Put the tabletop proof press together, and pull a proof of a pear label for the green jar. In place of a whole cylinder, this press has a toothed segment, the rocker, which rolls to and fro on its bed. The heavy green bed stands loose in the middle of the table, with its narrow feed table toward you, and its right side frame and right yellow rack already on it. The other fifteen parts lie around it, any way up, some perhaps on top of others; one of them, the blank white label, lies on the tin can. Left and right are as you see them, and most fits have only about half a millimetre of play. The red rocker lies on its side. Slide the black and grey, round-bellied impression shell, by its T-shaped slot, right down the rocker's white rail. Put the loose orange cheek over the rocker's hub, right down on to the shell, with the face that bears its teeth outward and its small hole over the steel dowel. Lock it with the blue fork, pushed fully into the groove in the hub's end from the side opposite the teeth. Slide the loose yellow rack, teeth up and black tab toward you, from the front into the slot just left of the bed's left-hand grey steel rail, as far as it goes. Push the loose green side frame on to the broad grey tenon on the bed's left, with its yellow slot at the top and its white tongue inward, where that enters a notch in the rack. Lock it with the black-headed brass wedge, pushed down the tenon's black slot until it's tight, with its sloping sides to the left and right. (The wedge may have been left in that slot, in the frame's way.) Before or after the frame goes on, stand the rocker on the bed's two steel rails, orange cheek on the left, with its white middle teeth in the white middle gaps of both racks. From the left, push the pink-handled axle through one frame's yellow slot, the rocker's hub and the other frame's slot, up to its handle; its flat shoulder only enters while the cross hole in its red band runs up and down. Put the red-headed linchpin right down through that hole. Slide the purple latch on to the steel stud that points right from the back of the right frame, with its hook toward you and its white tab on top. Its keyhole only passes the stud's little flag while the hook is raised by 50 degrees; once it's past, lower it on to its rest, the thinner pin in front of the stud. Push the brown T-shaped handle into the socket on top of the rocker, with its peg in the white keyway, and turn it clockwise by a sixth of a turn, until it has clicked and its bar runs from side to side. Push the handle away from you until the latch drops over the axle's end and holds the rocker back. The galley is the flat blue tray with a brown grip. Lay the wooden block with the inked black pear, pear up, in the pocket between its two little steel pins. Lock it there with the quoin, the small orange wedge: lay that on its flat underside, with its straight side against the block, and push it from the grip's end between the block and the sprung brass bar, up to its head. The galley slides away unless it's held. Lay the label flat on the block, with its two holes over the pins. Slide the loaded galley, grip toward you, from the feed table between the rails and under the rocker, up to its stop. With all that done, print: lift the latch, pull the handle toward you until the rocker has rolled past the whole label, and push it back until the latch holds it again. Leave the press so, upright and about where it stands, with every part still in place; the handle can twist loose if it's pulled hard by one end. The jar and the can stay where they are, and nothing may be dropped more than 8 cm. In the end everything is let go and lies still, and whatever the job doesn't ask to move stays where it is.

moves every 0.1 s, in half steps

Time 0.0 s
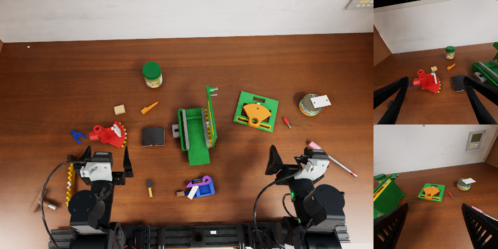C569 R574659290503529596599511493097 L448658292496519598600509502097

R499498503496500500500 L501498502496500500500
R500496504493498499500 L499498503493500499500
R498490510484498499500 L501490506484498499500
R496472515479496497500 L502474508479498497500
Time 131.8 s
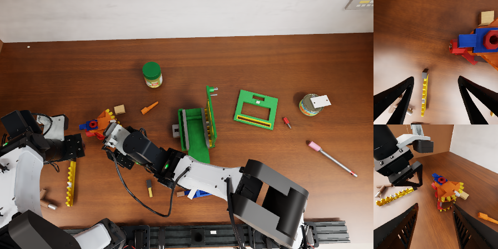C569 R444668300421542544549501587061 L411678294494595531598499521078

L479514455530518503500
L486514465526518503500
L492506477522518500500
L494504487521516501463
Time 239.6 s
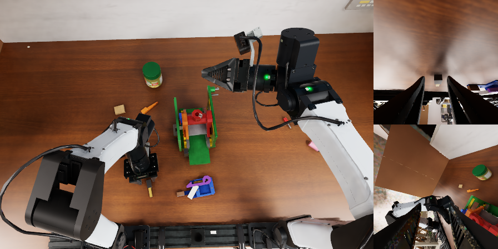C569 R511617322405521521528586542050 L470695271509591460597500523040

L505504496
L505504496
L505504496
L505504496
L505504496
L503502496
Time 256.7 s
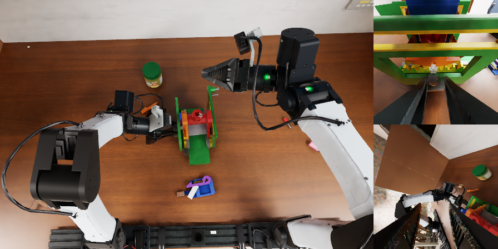C569 R511617322405521521528586542051 L493685311589545506508499400030

R508504498503502496500 L496486506504500494500
R516510497506504495500 L494484507504500494500
R534520493512510488500 L487480506506500495500
R551526487518516483500 L479474508509500496500
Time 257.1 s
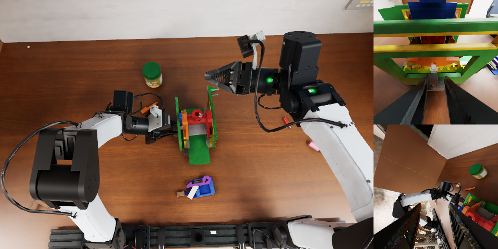C569 R514619321406524524532585542051 L492684311590544507508499400030

R566532484525520477500 L470468507514500496500
R573536485529522473500 L466462512521500497500
R557532491525518477500 L472458515523502498500
R559536490525516473500 L474454515525502497500
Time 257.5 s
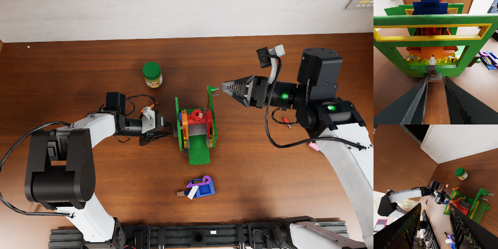C569 R525624318412531536546576546051 L487684310590543508508500400030

R565542487523516469500 L474452515525502497500
R559536490520514473500 L476456514523502498500
R562534491521512470500 L481458516523502498500
R567542488520512466500 L485460516522502499500
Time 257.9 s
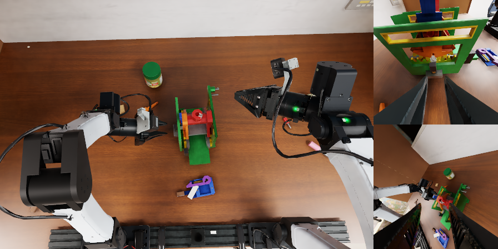C569 R535629316420539546559566547051 L484682310590543509508505400030

R561540489519510469500 L489462514519502498500
R563540488518508467500 L492464515517500499500
R567542484516508464500 L493466514514500498500
R562540486514506465500 L495468513513500498500
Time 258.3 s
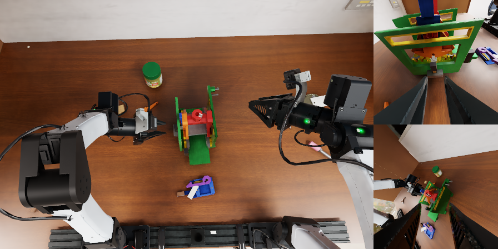C569 R546635313430548553572553546051 L483681310590542510507508401030

R564540485513504463500 L495468513513500498500
R569544483511502462500 L495470513510500498500
R567544484510502464500 L496474511508498498500
R567542484509498463500 L498484505
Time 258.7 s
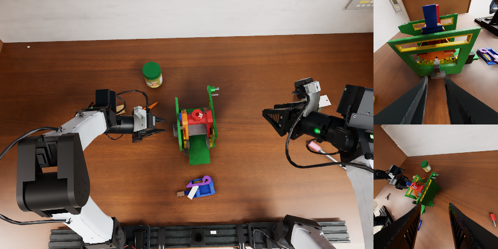C569 R557641310441557557581539544051 L483678312590541512507512401030

R570544480506496462500 L500494500
R568544481506496462500
R571546482504492463487
R572550479500492462487
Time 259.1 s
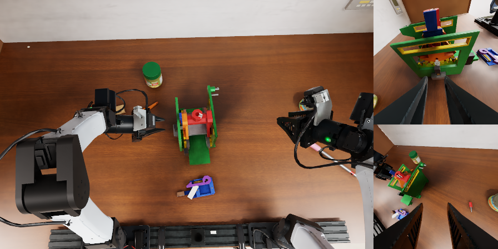C569 R569647307453566559587523544041 L483677312590541512507513401030

R572550479498490463493
R572552479496488464500
R574554478493486466500
R574552478491486467500
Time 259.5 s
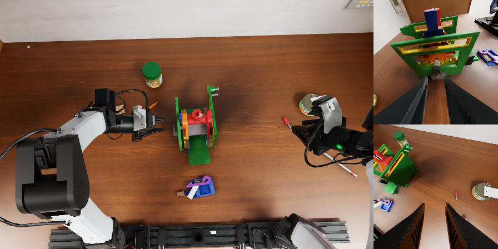C569 R581654303463575555589510545038 L483677312590541512508512401030

R576550478491482467500
R576546479491480467500
R577542481489478468500
R581538484490476469500
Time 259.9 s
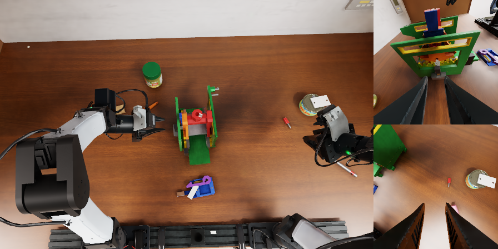C569 R593662299470583547586502550038 L483677312590541512508512401030

R584536485489476472500
R583536483487476473500
R582536481486474476500
R582538481485472478500
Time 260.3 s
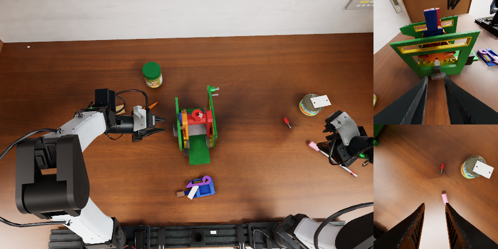C569 R606669296476589538581497558038 L483677312590541512508512401030

R582538481486472480500
R577542481486472484500
R567540482487472486500
R558538486489474490500
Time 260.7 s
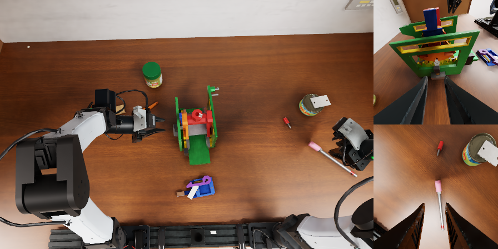C569 R617676293478593529574496567038 L483677311590541512508512401030

R544528490491480491500
R534526493493484494500
R527524496494488496500
R524524500494490496500
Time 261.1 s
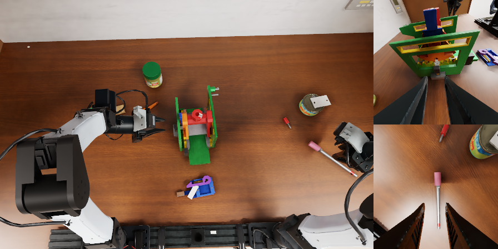C569 R621680292478595523569498573038 L483677311590541512508512401030

R522520500496492497500
R523518502496494497500
R521514503498494496500
R517514508
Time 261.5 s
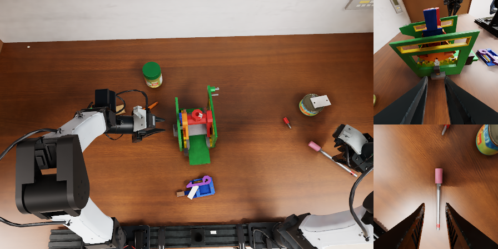C569 R622683291478595521566499575038 L483677311590541512508512401030

R512516507
R511518508
R506518504
R503514501
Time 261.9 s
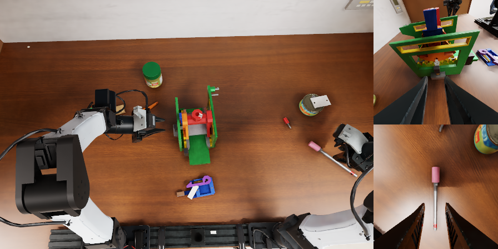C569 R624684292480595522566497575038 L483677311590541512508512401030

R500512500
R500512500
R500512500
R500512500
R500510500
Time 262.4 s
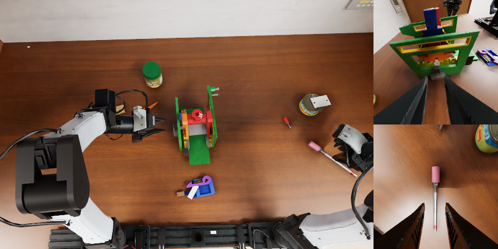C569 R624685292479596521566498575038 L483677311590541512508512401030

R502506499
hold
hold
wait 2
R497514504
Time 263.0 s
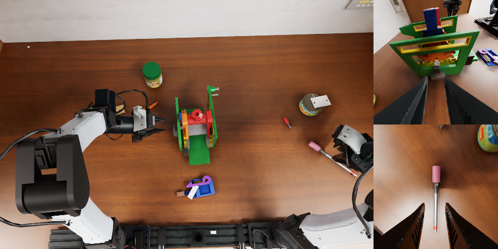C569 R624685292479596521566498575038 L483677311590541512508512401030

R496528506
R490540502
R483540497
R481534498
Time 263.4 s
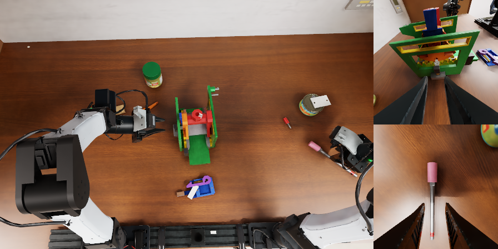C569 R625691293480596522565496576038 L483677311590541512508512401030

R482526500
R482520500
R482520500
R483520501
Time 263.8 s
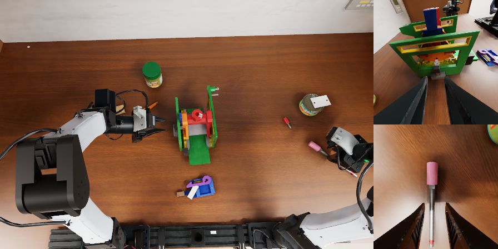C569 R624694294480596522565496576038 L483678311590541512508512401030

R482520500
R484516499
R484514499
R486512498
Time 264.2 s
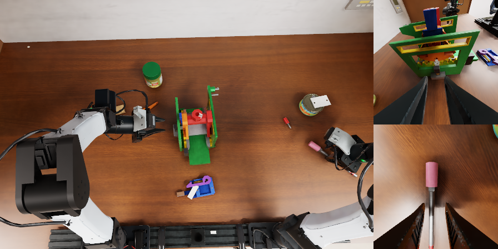C569 R624695294480596522565496576038 L483678311590541512508512401030

R485510496
R486506498
R488506497
R488506497
R488506497
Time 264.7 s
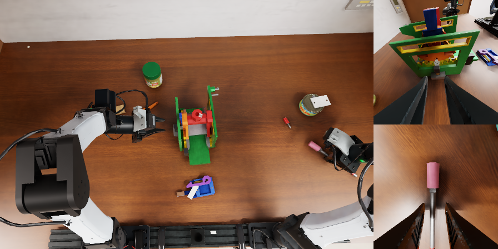C569 R623696294480596521565497576038 L483678311590541512508512401030

R490504498
R491502500
R491502500
R493502499
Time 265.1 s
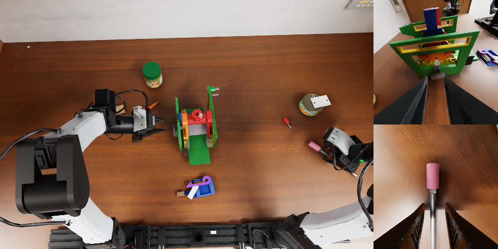C569 R623696294480596521566497575038 L483678311590541512508512401030

R493502499
R495502498
R495502498
R495502498
R495502498
R495502498
R495502498
R495502498
R495502498
R495502498
R495502498500500500462
R495502498500500500462
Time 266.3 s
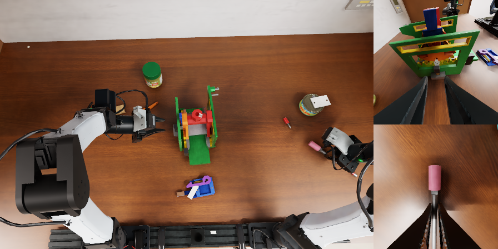C569 R622696294479596521566498575011 L483678311590541512508512401030

R498500496500500500487
R500498496499500498491
R500498496498500501491
R500498496498500501491
R501498497
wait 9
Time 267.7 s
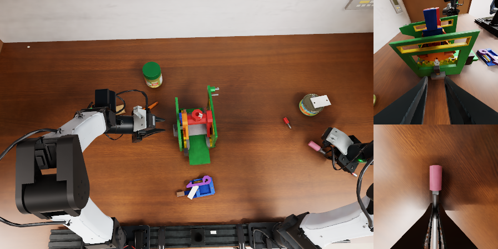C569 R622696294479596520566498575010 L483678311590541512508512401030

R504498503
R504498503
R504498503
R505492502503500496491 L500490496500498500506
R505486502 L499478489497496499506
R502470504506500493491 L497450475494490501500
